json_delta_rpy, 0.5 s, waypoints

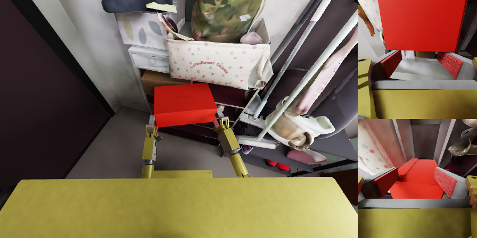R 445 -198 75, 95 26 17, 17 2 -99, 72. L 410 124 73, 98 -4 17, 17 -1 -98, 73. Base. Camera 63 -2 596, 56 0 -83, -1 -100 0

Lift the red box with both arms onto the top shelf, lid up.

{"right": {"position": {"x": -1.6, "y": 4.4, "z": -0.5}, "rotation": {"roll": 0.9, "pitch": 0.3, "yaw": 0.5}, "grip": 0.86}, "left": {"position": {"x": 0.2, "y": -10.5, "z": -0.6}, "rotation": {"roll": -0.2, "pitch": 0.0, "yaw": -0.5}}, "base": {"forward": 0.0, "left": 0.0, "turn_left": 1.5}}
